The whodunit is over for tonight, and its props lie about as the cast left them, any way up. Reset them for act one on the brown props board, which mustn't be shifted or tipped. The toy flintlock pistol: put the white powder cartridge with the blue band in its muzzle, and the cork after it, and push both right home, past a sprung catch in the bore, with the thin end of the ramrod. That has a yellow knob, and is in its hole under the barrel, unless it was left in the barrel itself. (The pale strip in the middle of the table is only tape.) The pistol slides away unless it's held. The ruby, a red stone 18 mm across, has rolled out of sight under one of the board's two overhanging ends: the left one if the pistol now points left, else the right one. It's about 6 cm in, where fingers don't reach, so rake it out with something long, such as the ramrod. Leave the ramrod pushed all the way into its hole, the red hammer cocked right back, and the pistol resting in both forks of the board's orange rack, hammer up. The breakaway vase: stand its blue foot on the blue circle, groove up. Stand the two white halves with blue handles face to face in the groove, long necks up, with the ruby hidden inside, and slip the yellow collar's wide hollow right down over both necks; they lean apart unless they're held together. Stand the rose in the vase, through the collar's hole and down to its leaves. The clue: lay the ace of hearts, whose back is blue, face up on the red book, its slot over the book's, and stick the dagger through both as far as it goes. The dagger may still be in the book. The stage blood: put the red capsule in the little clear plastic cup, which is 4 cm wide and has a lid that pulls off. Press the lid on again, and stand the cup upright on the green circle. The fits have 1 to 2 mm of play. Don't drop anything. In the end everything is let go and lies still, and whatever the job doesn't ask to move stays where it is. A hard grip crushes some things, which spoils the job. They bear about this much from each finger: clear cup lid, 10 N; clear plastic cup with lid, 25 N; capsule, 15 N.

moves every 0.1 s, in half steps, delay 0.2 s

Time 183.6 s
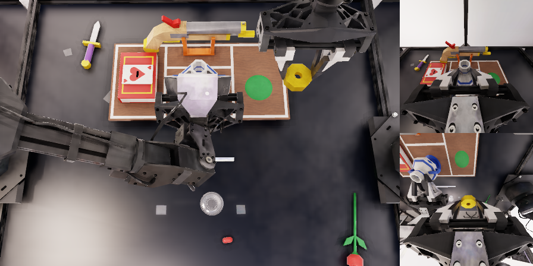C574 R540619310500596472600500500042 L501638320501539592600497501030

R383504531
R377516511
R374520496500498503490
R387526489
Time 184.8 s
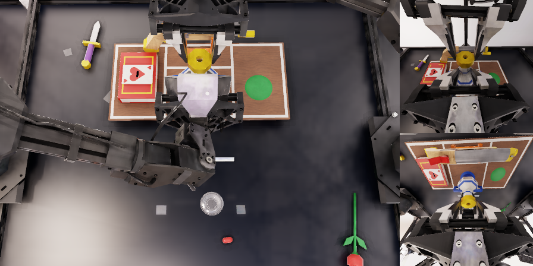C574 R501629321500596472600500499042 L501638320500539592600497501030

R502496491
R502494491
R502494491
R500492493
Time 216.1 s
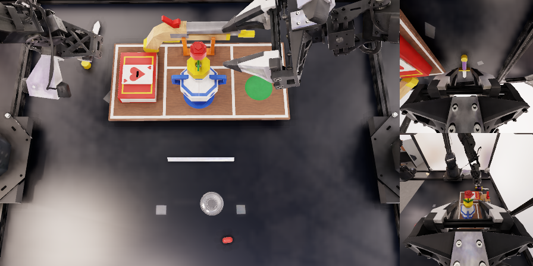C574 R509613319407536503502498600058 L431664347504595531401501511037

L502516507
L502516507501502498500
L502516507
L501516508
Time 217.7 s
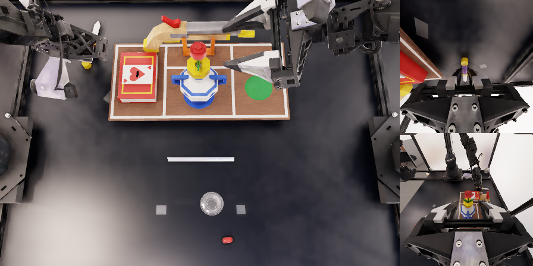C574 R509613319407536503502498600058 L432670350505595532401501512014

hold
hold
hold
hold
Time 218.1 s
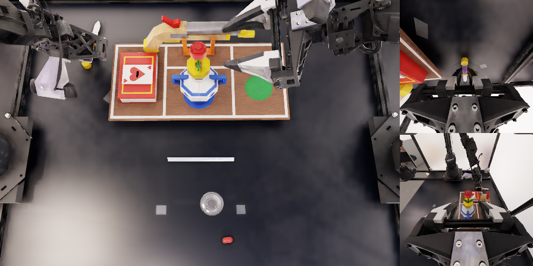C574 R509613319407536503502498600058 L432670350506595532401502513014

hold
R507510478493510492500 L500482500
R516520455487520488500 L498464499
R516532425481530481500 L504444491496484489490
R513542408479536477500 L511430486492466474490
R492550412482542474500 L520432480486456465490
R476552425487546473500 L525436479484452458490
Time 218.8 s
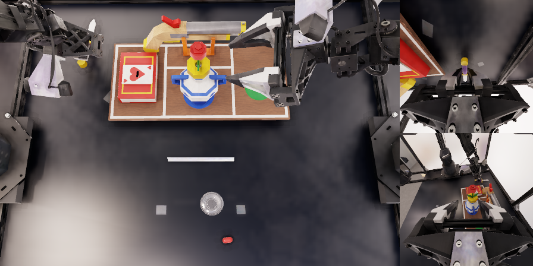C574 R511617312411545512517507598058 L431664348507595530400505508014

R446552438498550476500 L528444476479452457490
R426552445505554479500 L531444475475450457490
R414562454511556486500 L532448474469454457490
R411570459514558488500 L535446476468456456490
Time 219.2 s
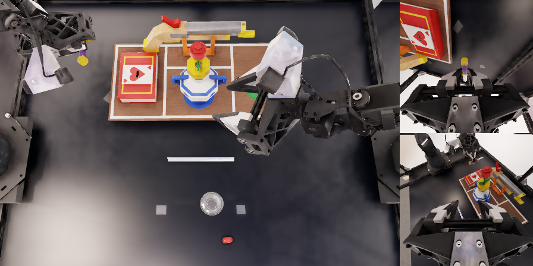C574 R507628300427560532547511588058 L434655343521595524406526478014

R421572472515556493500 L539444481466458455490
R432570477512550497500 L540442482464458454490
R446562485510542503500 L542440486464462454490
R456552490509536504500 L544440488464464451490
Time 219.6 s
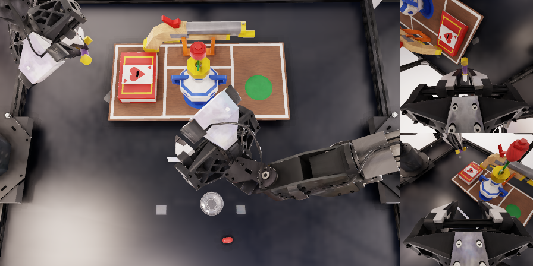C574 R493642294448563557575502566058 L438647337539591512424539448014

R466534492508526506500 L546442489461466452490
R474520491506518505500 L546444489460466450490
R483502493505508504500 L548450486458468452490
R489490492504502505500 L549454484457470451490
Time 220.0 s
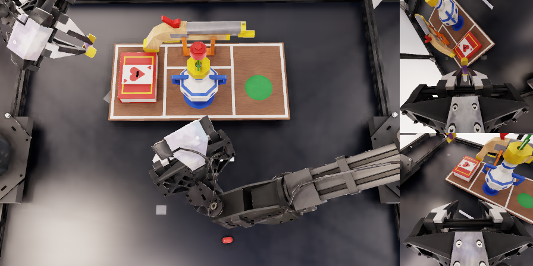C574 R488653293462561569587499549058 L445639333561579504450542424014

R492482494504498505500 L553460482454472451490
R490480493504498505500 L556464484453472453490
R492482491505498504500 L558472486450472456490
R493482492505498504500 L561476485448472456490
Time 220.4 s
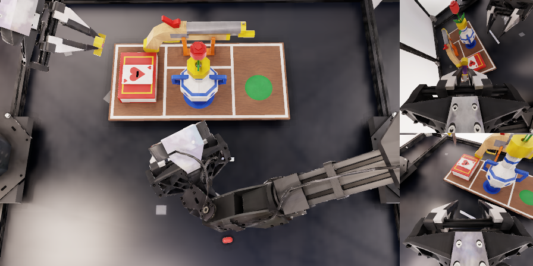C574 R487655293464561571589499546058 L453631330580560499476532408014

R493486492 L557490483451476462490
R495490496 L552498486455478467490
R497492500 L535514493471486479490
R497494500 L519524494484494488490
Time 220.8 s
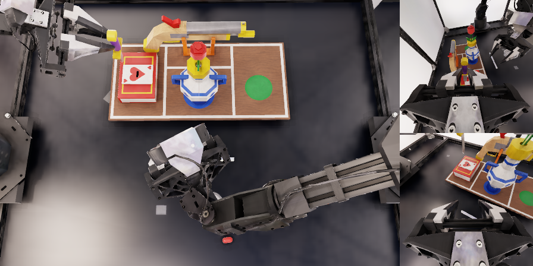C574 R486653292463559572588499547058 L462628328592539500497508400014

R499496502 L510524497492498494490
L508518496495500496490
L507508498
L506504495
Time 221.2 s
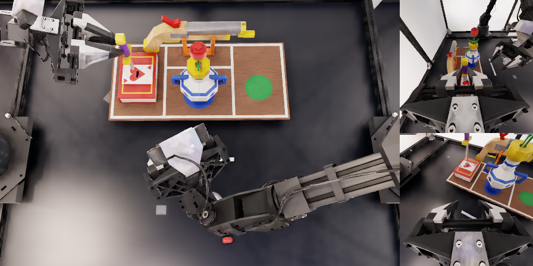C574 R486653292462559572588500547058 L465631328594533502502499400014

L506500495
L506500495
L506500495
L506500495
L505500496
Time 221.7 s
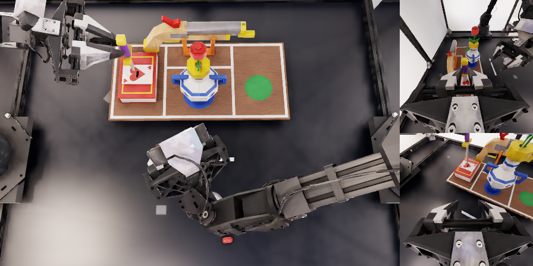C574 R486653292462559572588500547058 L465632328594533502503498400014

L504498498
hold
hold
hold
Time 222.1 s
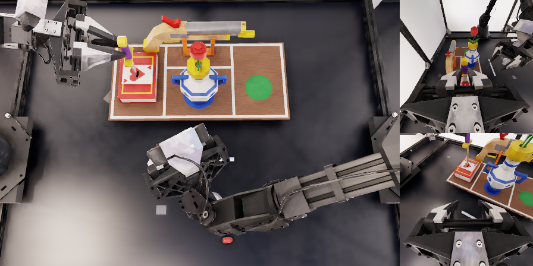C574 R486653292462559572588500547058 L466632327595533501502497400014

hold
L502504501
L502510501
L503508500
L501506498
hold
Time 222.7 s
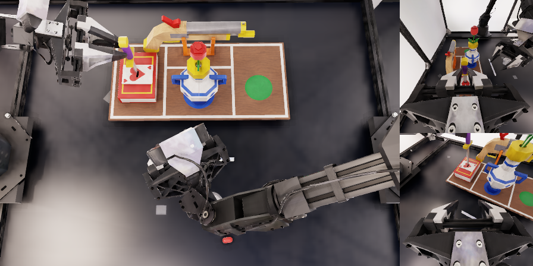C574 R486653292462559572588500547058 L466633327595532501502498400014

hold
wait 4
L498504496
L498508496
L498510496
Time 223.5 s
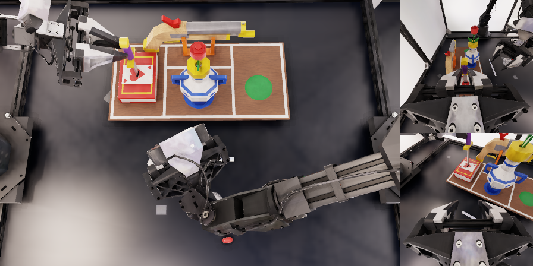C574 R486653292462559572588500547058 L466633327595532501502498400014

L498510499
L499512502
L499516502
L499516502
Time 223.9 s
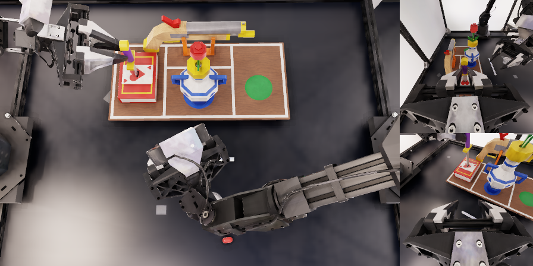C574 R486653292462559572588500547058 L466635327595532501501498400014

L497516500
L499514502
L500514500
L499514502
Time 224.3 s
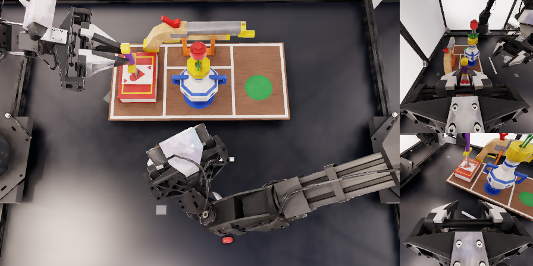C574 R486653292462559572588500547058 L466637326595532501501498400014

L497516500
L498514499
L499512502
L497510500
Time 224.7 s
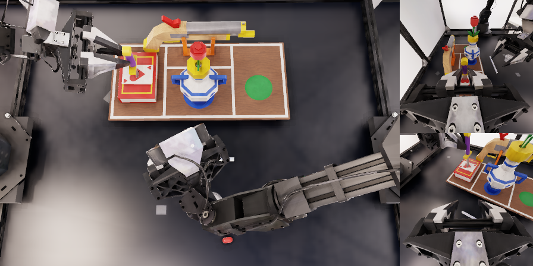C574 R486653292462559572588500547058 L466640327595532501501498400014

L497512500
L497512500
L497508500
L498506499
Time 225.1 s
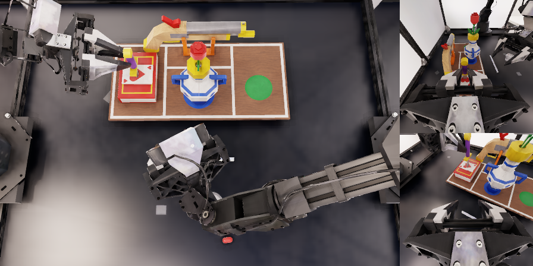C574 R486653292462559572588500547058 L466641327595532501501498400014

L500500500500500500490
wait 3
R509500474498494499500 L500502500500500500527
R520504450495490496500 L500500500500500500527
R537508413491482496500 L500500500500500500521
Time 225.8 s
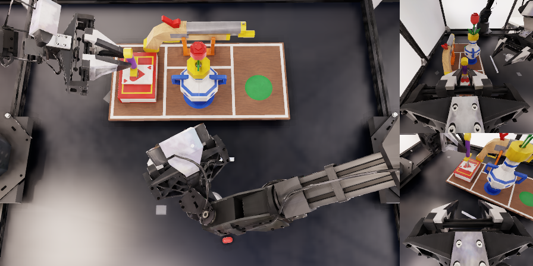C574 R486653292462559572588500547058 L466641327595532501502498400016

R549510390489476494500 L500500500500500500505
R561512381490472493500 L487496501
R569514387490474493500 L476492499
R571516401490476493500 L448480496
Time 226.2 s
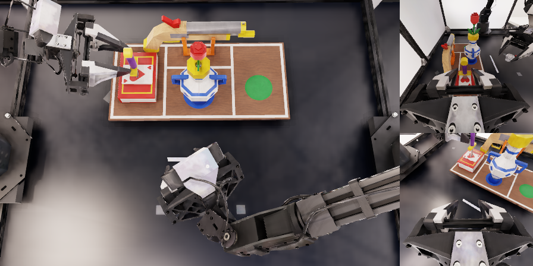C574 R492653279457563565583500555058 L466642326595532500501498400040

R568514411492478491500 L425472497
R562514429493482492500 L436486453494504501500
R558514441495484494500 L456504408489510502500
R546514457498488493500 L478518375485520504500
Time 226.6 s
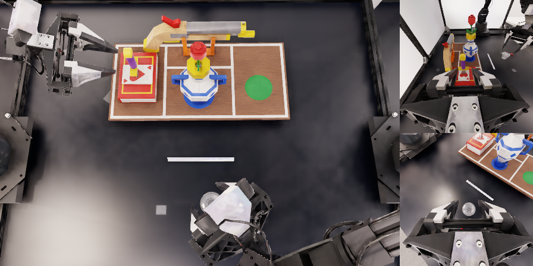C574 R503655262451568555575501566058 L458639325595532500501498400040

R535512466498490496500 L484524369485522504500
R520510483500494497500 L488528367485526507500
R512510491 L489528370488528506500
R505510496 L502530370490538507500
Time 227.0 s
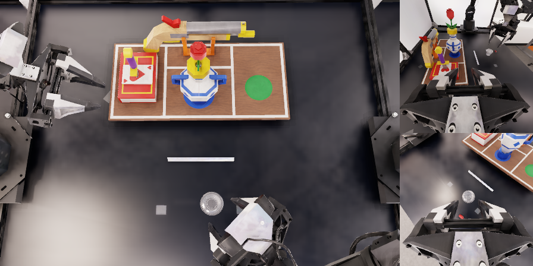C574 R510655255449570550571501571058 L453642305593533487490490401040

R505510496 L514532373493546510500
R505508496 L543538390497552510500
R504508498 L572540412502552507500
R502508497 L603538442507544500500
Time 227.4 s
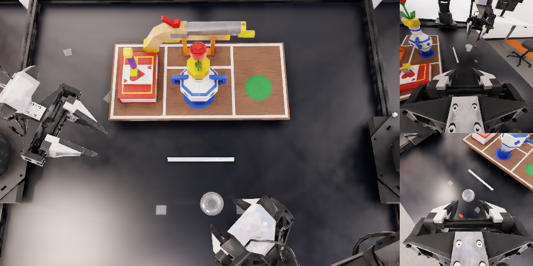C574 R511656255449570549570501571058 L454647282585536463467484407040

R502508497 L616540457510536497500
R501508498 L621542467510528493500
R503506500 L621542470510524493500
R503506500 L613540474509518492500
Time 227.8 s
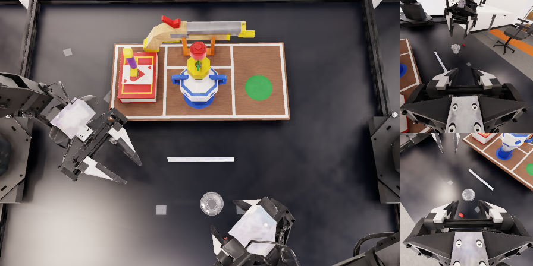C574 R511656255449570549570501572058 L470654271572539443443486419040

R502506501 L607536477508514489500
L590532482507510490500
L583526489507508490500
L564516495506506492500
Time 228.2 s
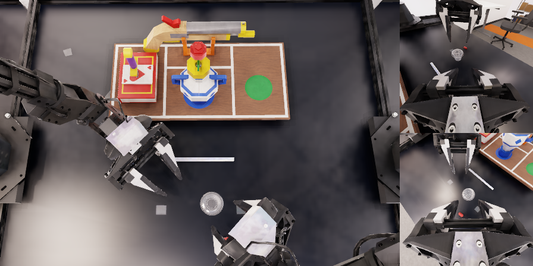C574 R511656254449571549570501572058 L488662265567539437434492425040

L551508498503504492500
L530498500502502494500
L519494501
L510490503
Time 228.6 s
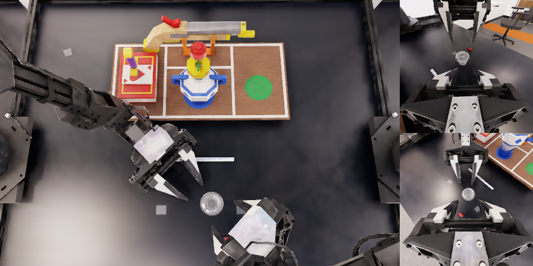C574 R511657255449571549570501572058 L497667264566539435431495428040

L509490504
L509490504
L509490504
L506492502
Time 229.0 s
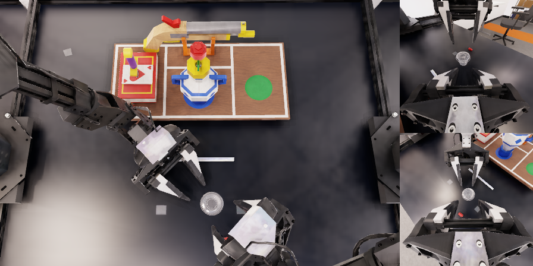C574 R511657255449571549570501572058 L498667264565539435431495428040

L506492502
L503494502
L502494501
L502494501
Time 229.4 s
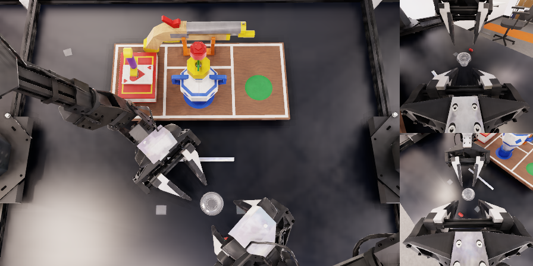C574 R511657255449571549570501572058 L499666264566538435431496428040

L502494501
L502496501
hold
hold
L502496501
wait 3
R490510507498506499500 L517510487500506500518
R483522517500512497500 L528518479500512500518
R481518516500510500500 L524522478500512503511
R479512522499510502500 L516526475500506503500
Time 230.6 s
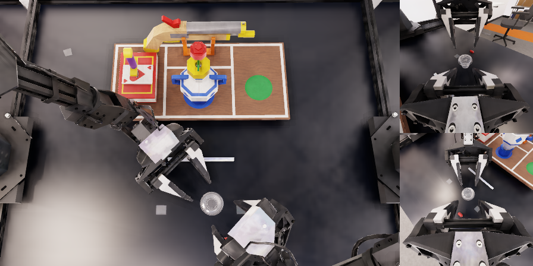C574 R511658255450571550570499571058 L501665264566537434430498429052

R479510519498506503500 L513526472
R478510516498506503500 L512528474
R481508513 L511524478
R482506511 L507520488
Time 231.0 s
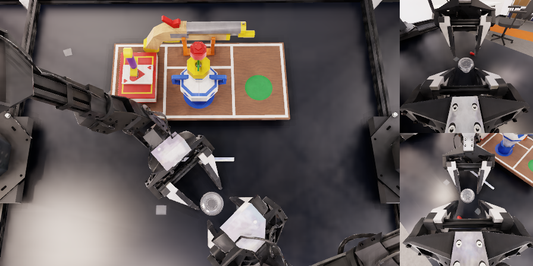C574 R509661257453571552573499568058 L505667260563537432427498431058

R483506513 L502514494
R483506513 L498514499
R482506514 L495514496
R482506514 L495514496
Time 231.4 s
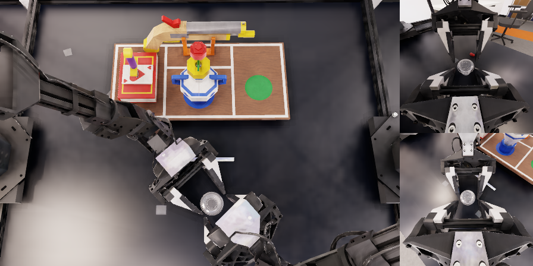C574 R508664259453571552574499568058 L506668258563537432427498431058

R484502511 L495514496
R487498508 L497510498
R489494504 L498506496
R489494504 L498504499
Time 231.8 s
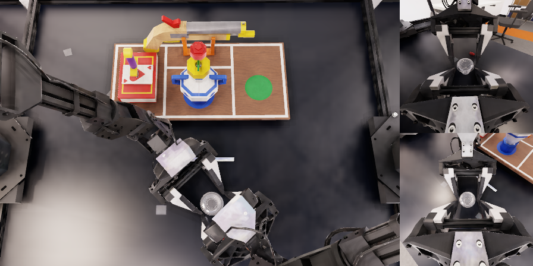C574 R507665260453571553574499568058 L506669258563538432427498431058

R489494504
R489494504
R493494502
R494496501
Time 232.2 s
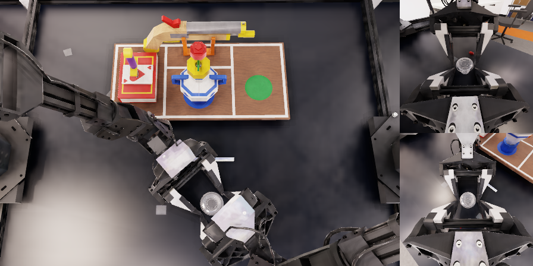C574 R506665260453571552574499567058 L506670258563538432427498431058

hold
hold
hold
hold
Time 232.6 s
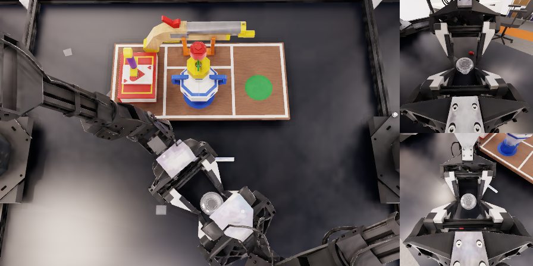C574 R506665260453571552574500567058 L506670258563538432427498431058

L500500500499502502493
L500500500500502500493
L500500500499500502486
L500500500499500502486
L499500502500500500486
L499500502500500500486
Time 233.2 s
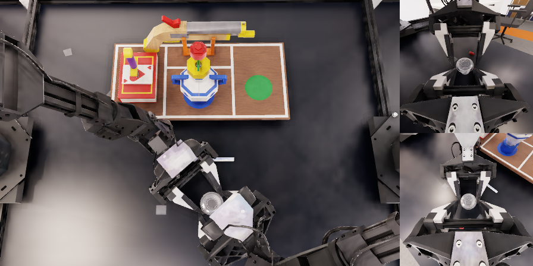C574 R506665260453571552574500567058 L506670258562538432427498432045

L497500500500500500488
L498500499500500500493
L500500500500500500493
L500500500500500500494
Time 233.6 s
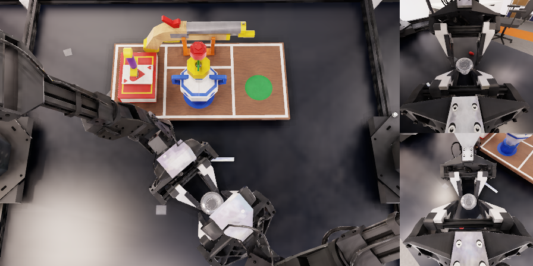C574 R506665260453571552574500567058 L506670258562538432427497432032

L498498499500500500504
L498500499
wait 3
R500500500500500500495 L500500500500500500490
R500500500500500500495 L500500500500500500504
R500500500500500500493
R500500500500500500493
R500500500500500500493
